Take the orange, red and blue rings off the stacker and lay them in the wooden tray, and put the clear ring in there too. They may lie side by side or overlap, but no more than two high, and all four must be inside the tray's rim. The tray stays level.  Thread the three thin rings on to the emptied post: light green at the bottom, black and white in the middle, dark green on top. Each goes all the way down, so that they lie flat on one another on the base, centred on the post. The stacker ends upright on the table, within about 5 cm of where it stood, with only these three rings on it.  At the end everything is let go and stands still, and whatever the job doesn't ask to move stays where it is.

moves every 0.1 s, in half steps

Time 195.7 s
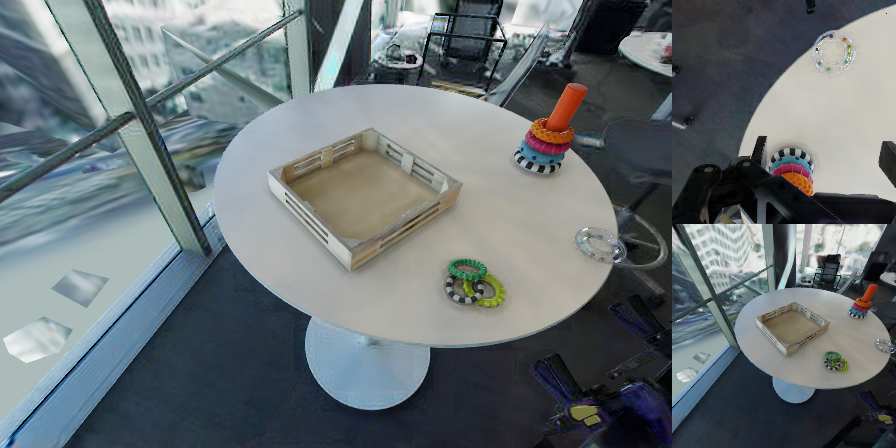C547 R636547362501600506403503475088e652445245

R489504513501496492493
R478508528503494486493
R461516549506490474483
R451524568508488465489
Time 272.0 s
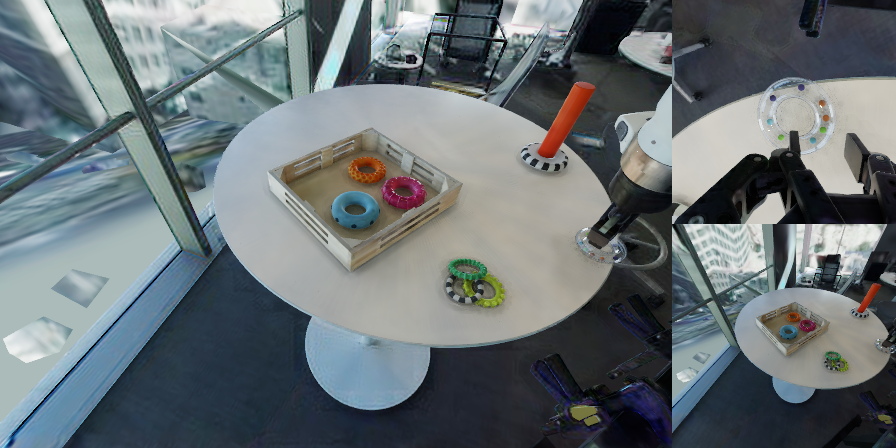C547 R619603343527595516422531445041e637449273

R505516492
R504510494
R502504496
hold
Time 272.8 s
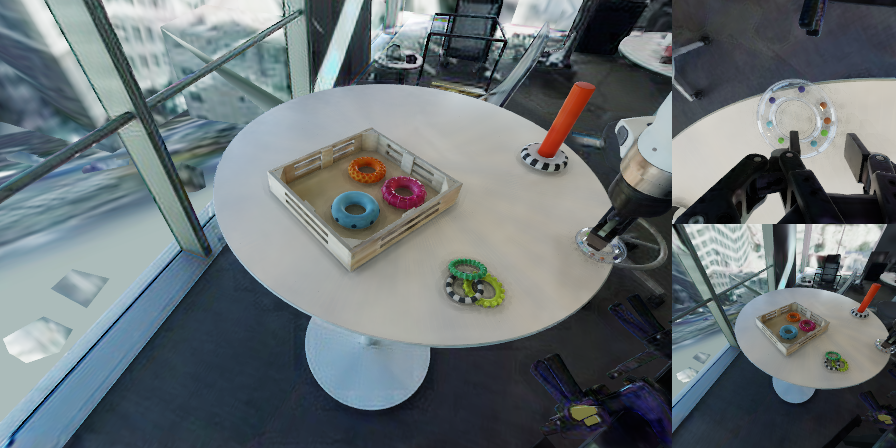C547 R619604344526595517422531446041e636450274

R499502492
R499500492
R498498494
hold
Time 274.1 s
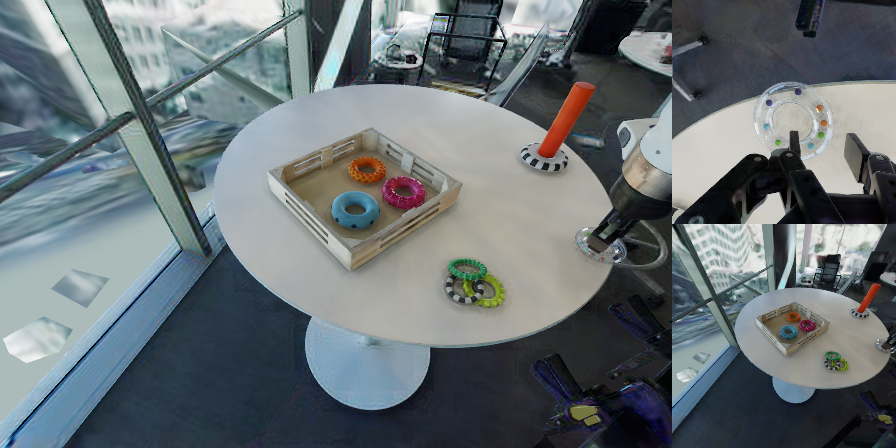C547 R619604343525595517422531446041e637450274

hold
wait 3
R505516508
R509532515
R509544515
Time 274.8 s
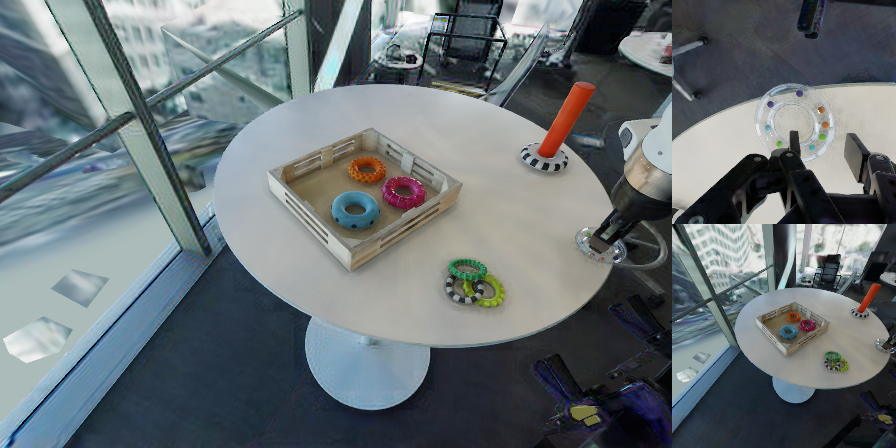C547 R620605343526595518422531446041e636450274

R505554516
R499558514
R495558514
R493546515
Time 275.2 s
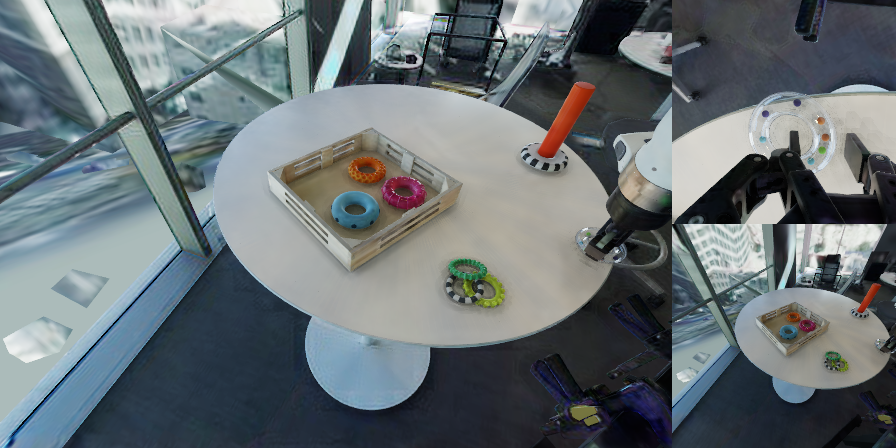C547 R621610342526595517422531446041e634452279

R493534517
R493524517500500500464
R493518517502500500464
R493516515502500500468
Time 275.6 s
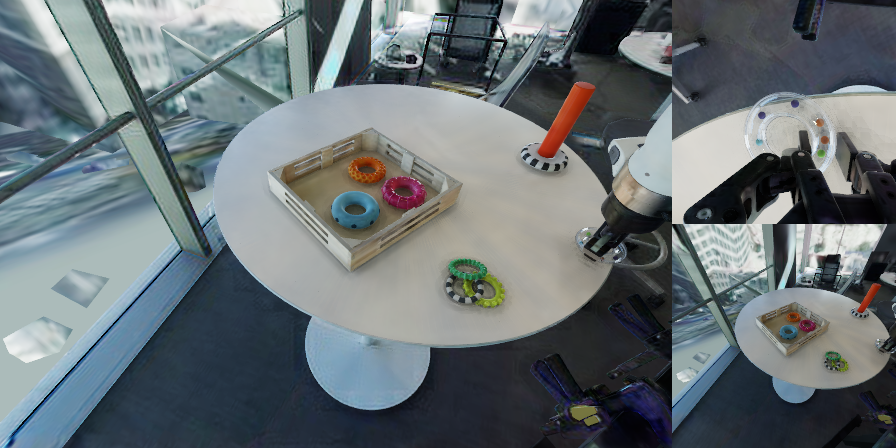C547 R621612343526595517422531446024e633453281

R493516513502500500478
R495516508500500500484
R494516504500500500484
R496502498498500500484
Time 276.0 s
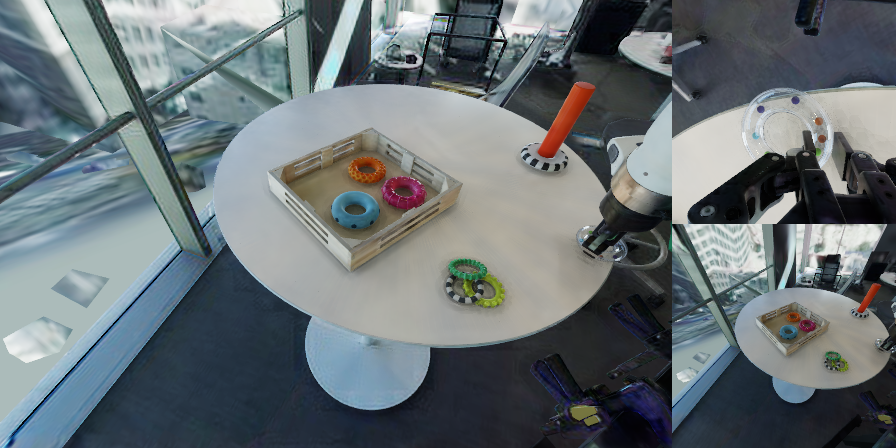C547 R620612344526595518422531446021e633453281

R500488494
R500460494
R500432494
R499406492
R503390486
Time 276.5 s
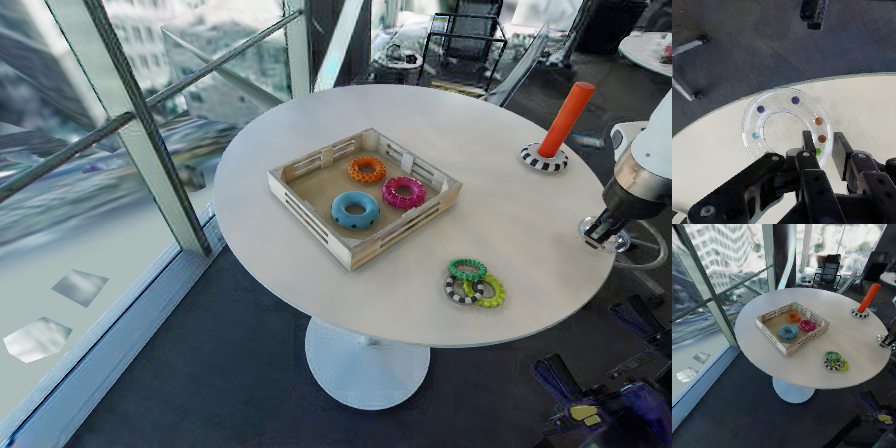C547 R619606346525595518421531447021e635451277

R505414480
R506442476
R508470473
R508486475
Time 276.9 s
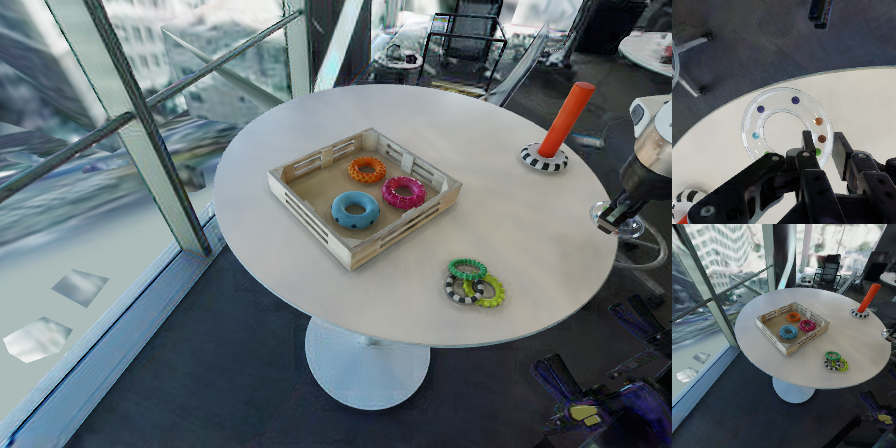C547 R619597346525595519421531447021e640448268

R507492479
R505492484
R503490488
R503492492
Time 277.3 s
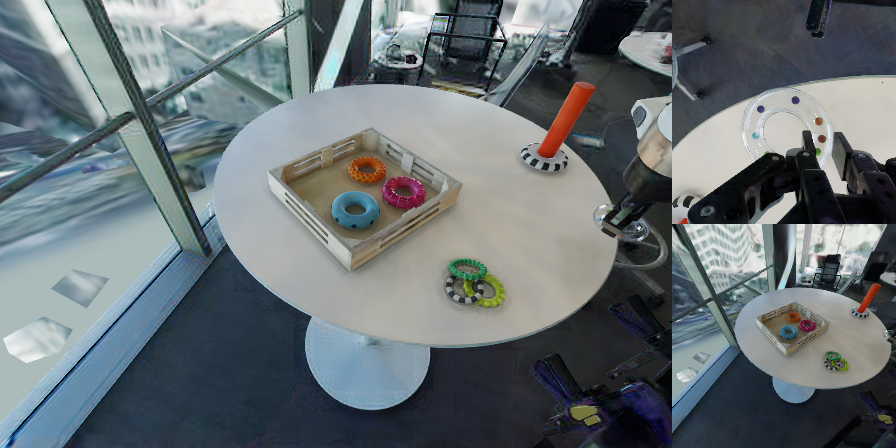C547 R620597344526595517422531446021e641447267

R504494496
R502496498
R502500500
hold
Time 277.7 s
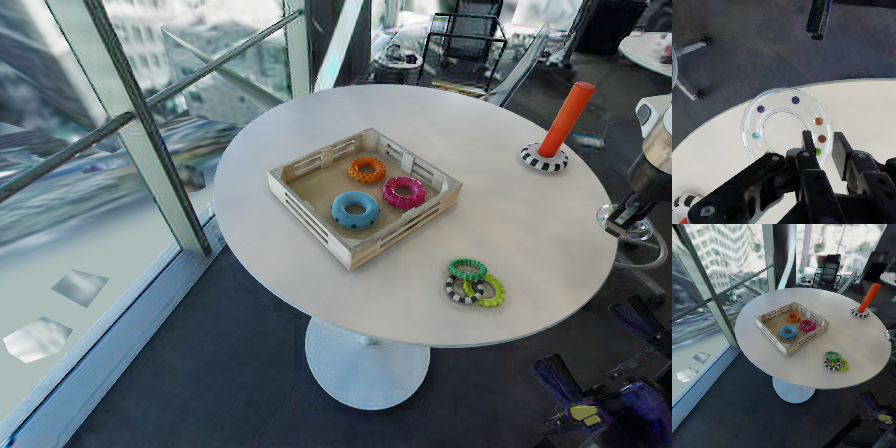C547 R620596343526595517422531446021e641447266

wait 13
R479494509500494500490
R457484517500488500490
R432478527500480502490
R416476532498476502490
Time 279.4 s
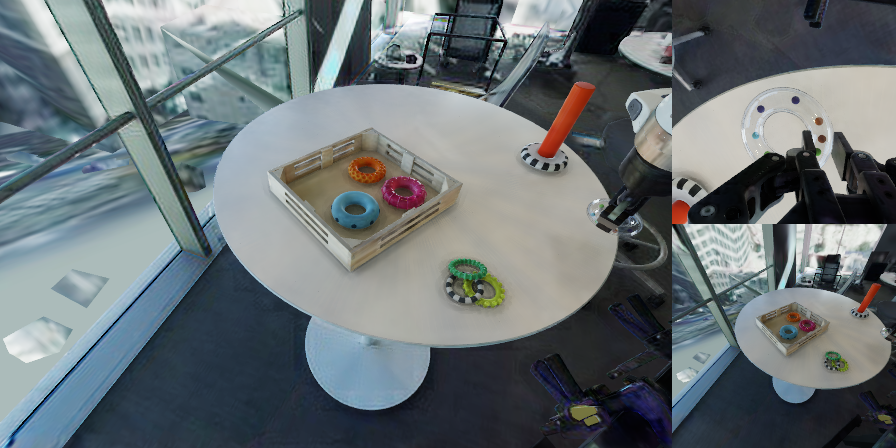C547 R615594345523595519425530441021e640447266

R408478532496474500490
R406486535496472500490
R404492535496472498490
R404498535496472498490
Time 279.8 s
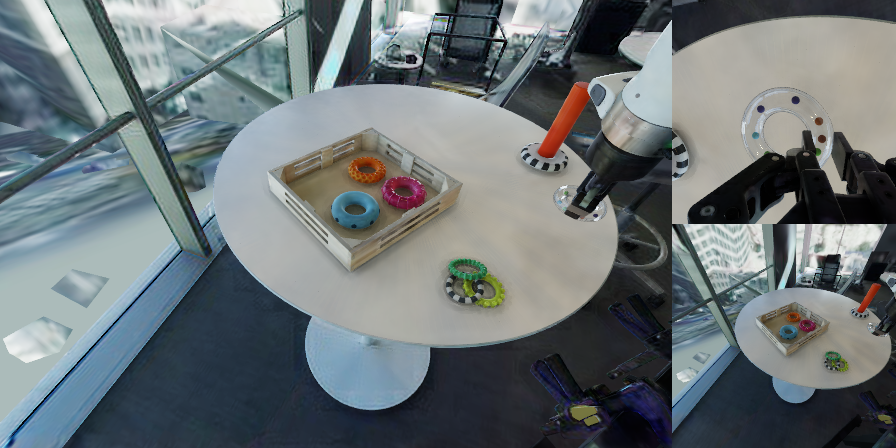C547 R601591350519596522433528431021e637448267

R430502527496480498490
R430504527496480498490
R426504529496480498490
R412502534496476498490
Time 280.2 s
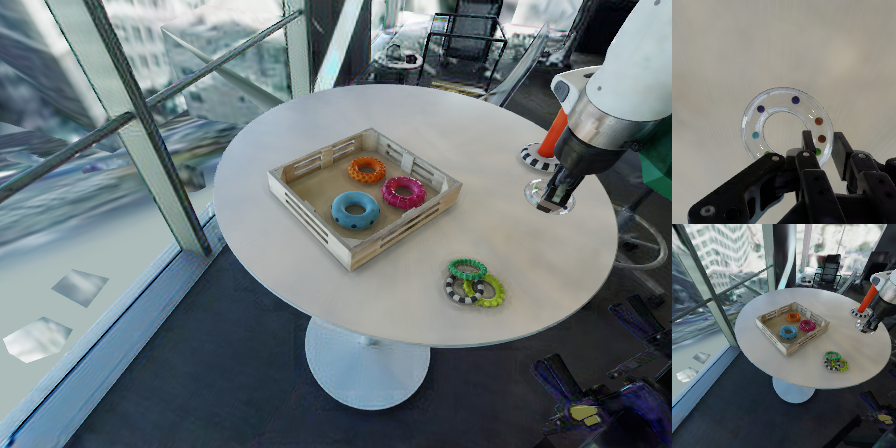C547 R590591354516596523441527424021e633450271

R430502527496482498490
R426504527496480498490
R422504527496478498490
R410504532494476498490
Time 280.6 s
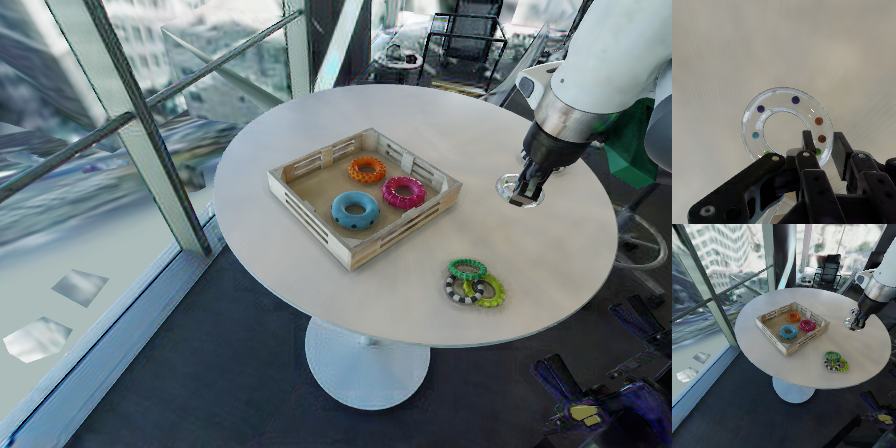C547 R579591357512597523450526418021e628452275

R430504525496482498490
R426506527496482498490
R422508529496478498490
R410508532496476498490
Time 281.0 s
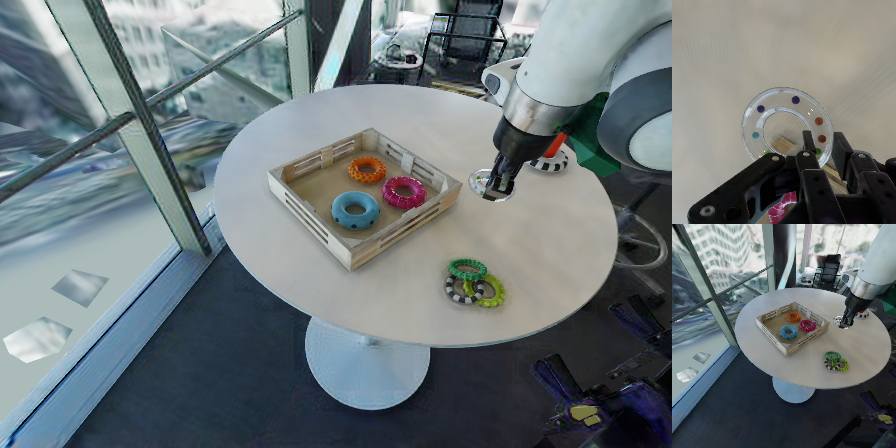C547 R568591361509597523459525412021e624455279

R428508525496482496490
R424510527496480496490
R420512528496478496490
R408512532494476498490
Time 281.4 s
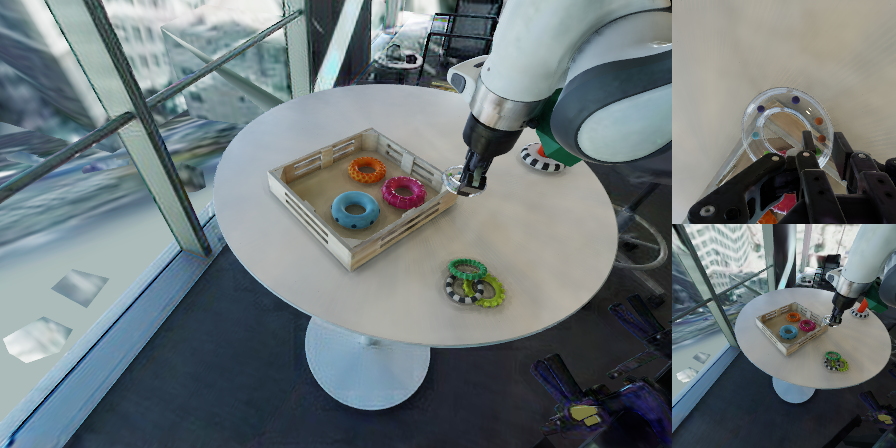C547 R558592365507597523469524408021e619458284

R428510525496482498490
R424512527496480498490
R420514530496478498490
R408514532494476498490
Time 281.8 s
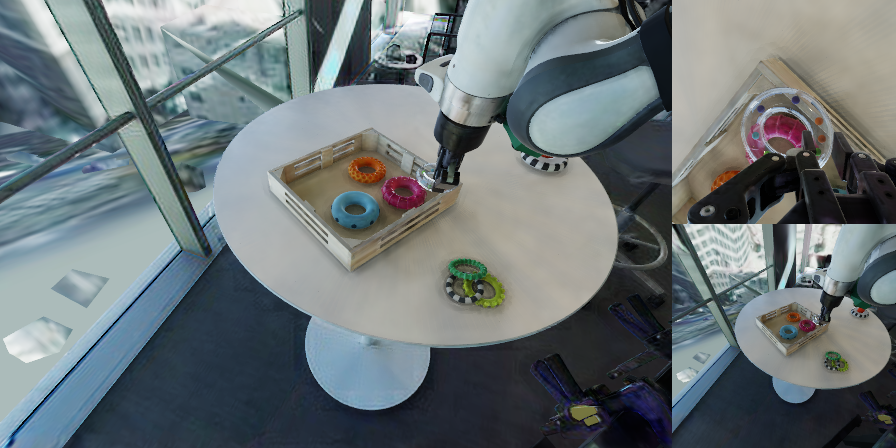C547 R547593368504597522479522405021e615463288

R426512527496482498490
R424514529496480498490
R420516532496478498490
R408516534494476498490
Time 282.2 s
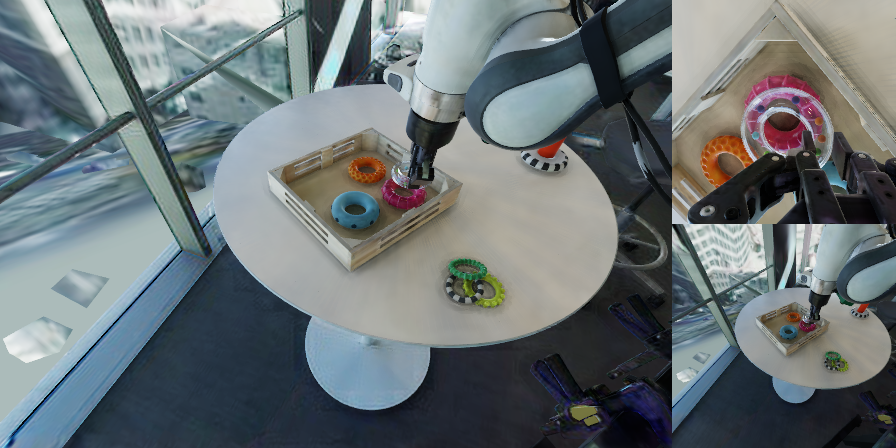C547 R536594372502598521489521403021e611468292

R426514527496482498490
R422514529496482498490
R418516530496480498490
R406514533494476498490
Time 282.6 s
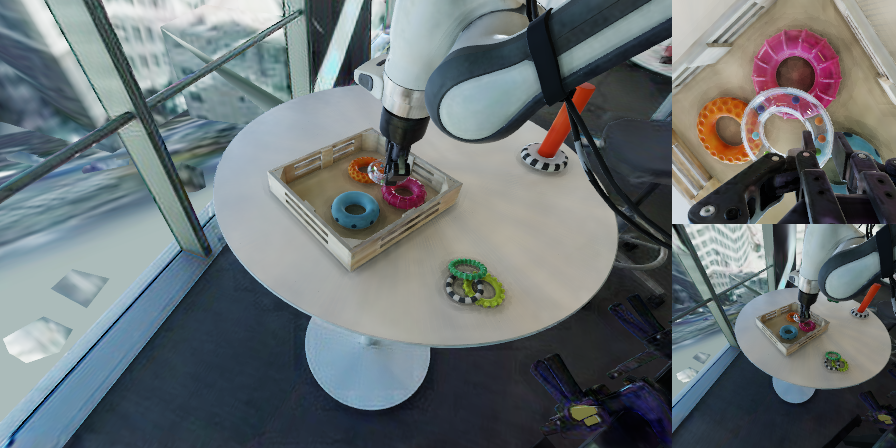C547 R525595376500598520499520402021e606475297

R416514528494480498490
R412516528496478498490
R406518531496478498490
R398518531496474498490
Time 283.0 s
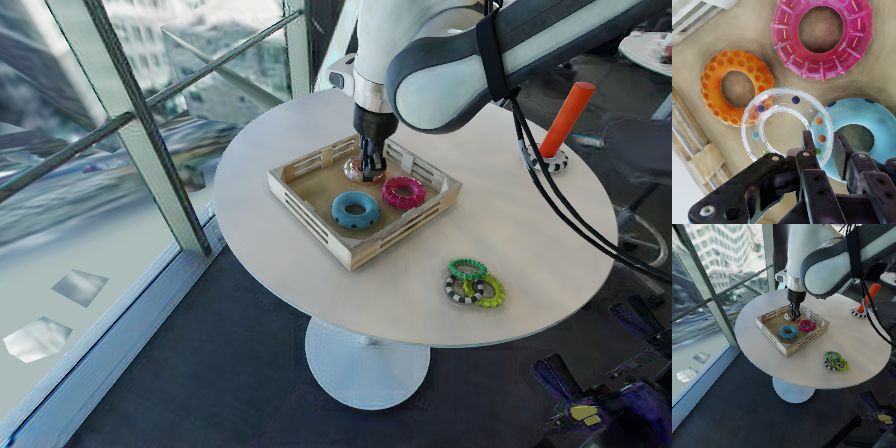C547 R514596380498598518510518402021e602484301

R415518524496480498490
R413526524496480498490
R412534526496478498490
R421532523498482498490
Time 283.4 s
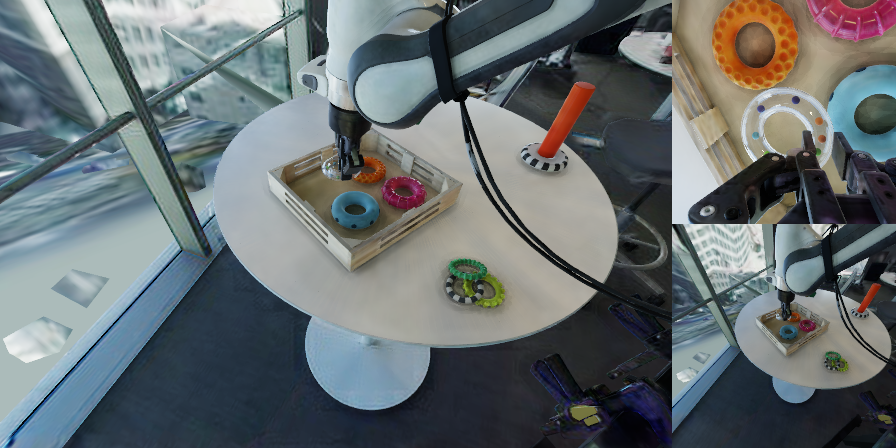C547 R504599383497599516520516403021e597495304

R437544520498488498490
R453554515500492498490
R469558510
R478556506
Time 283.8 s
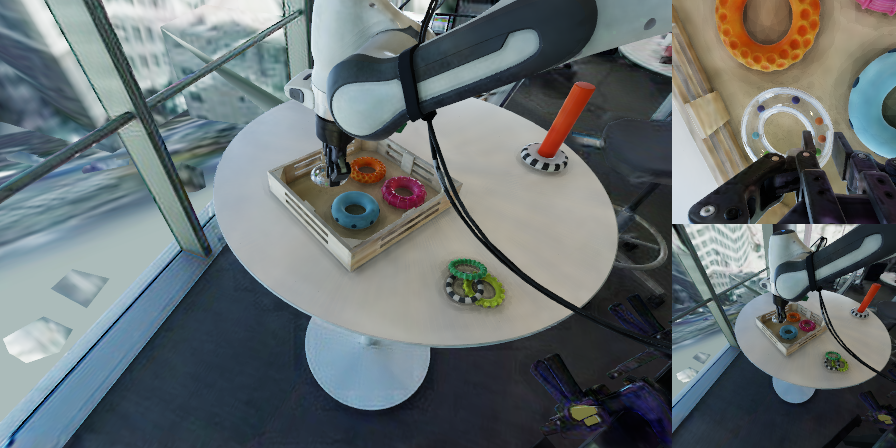C547 R499606386496599515523515404021e593506306

R482538503500496498514
R484518501502498500514
R491484489502498500514
R502460474502498498505
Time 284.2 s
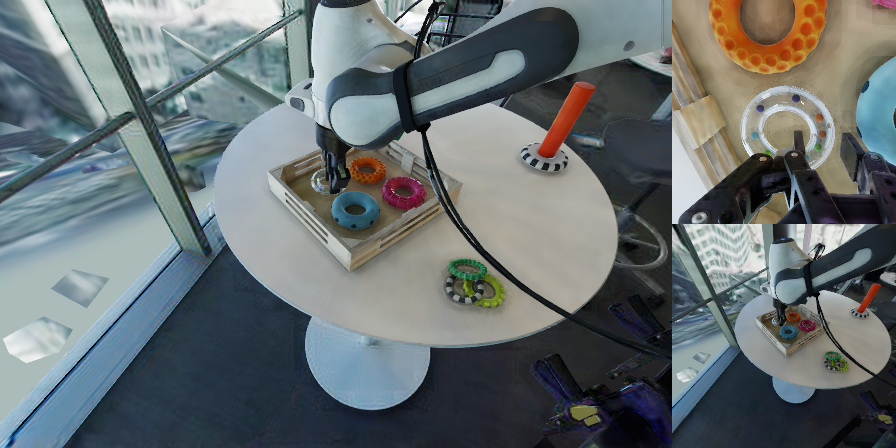C547 R499608387496599515524515404035e592508306

R523446456501500490500
R546440439501504482500
R556446436501506480500
R571456425502512472500
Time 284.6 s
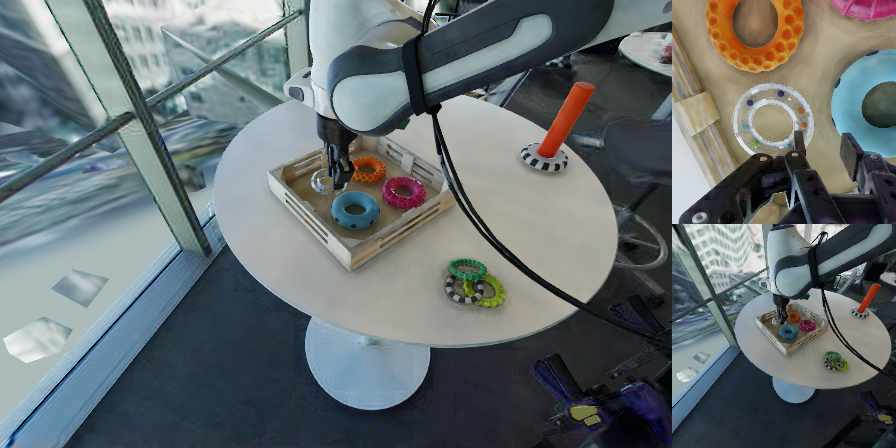C547 R502602381500599514524513404034e593501304

R581466420504514466500
R585472420505514464500
R587476420507514463500
R591476422507516463500
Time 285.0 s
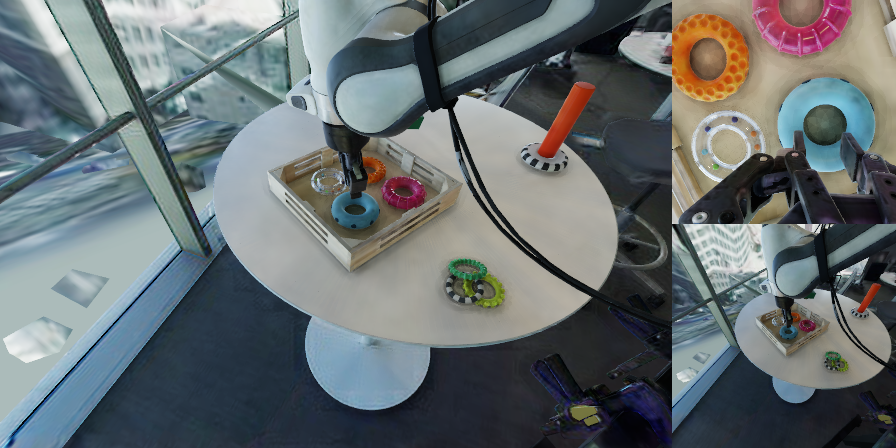C547 R511599370515598511520508402034e594492299

R595476423507516463500
R576478443508512471500
R576480445508512473500
R580482442508514471500
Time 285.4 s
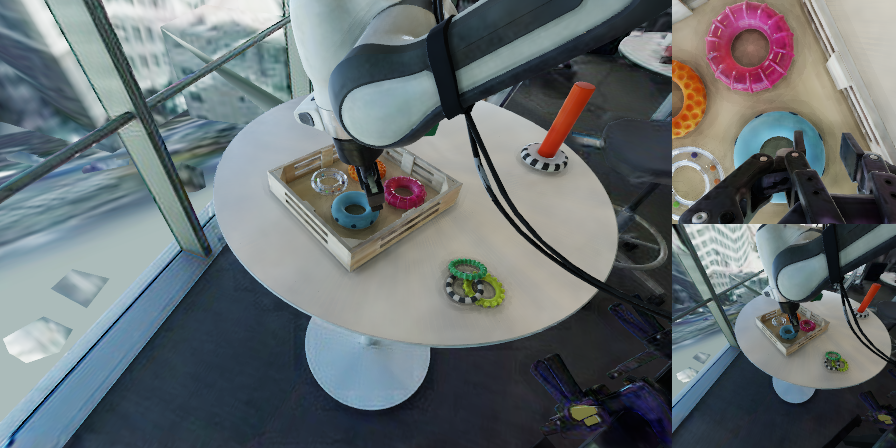C547 R520598361529595509515505401034e594486295

R588484434508514467500
R571484447508510473500
R570484445508510473500
R576486443508512471500
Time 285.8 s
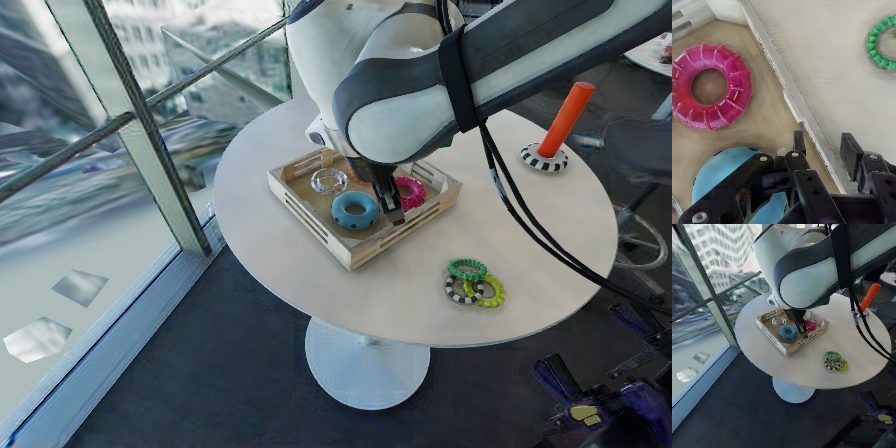C547 R529598352541591506511502401034e594483292

R584486436506514470500
R567486451508512475500
R567488449508512475500
R572490445506512474500
